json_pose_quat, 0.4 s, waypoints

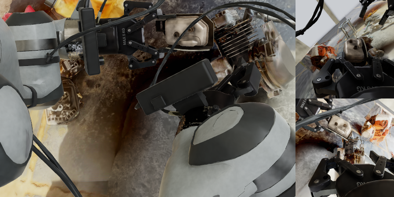R 423 87 221, 80 -3 -59, 25 -89 39, 87. L 523 189 200, 12 -97 -23, -78 5 -62, 64. Camera 153 19 855, 31 29 -90, 8 -96 -28
{"right": {"position": [0.423, 0.087, 0.221], "rotation": [0.122, 0.869, 0.205, 0.434], "gripper": 0.087}, "left": {"position": [0.523, 0.189, 0.200], "rotation": [0.229, 0.374, -0.688, 0.579], "gripper": 0.064}}

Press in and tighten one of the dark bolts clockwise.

{"right": {"position": [0.436, 0.067, 0.196], "rotation": [0.176, 0.912, 0.125, 0.348]}, "left": {"position": [0.548, 0.184, 0.172], "rotation": [0.262, 0.397, -0.585, 0.657], "gripper": 0.024}}
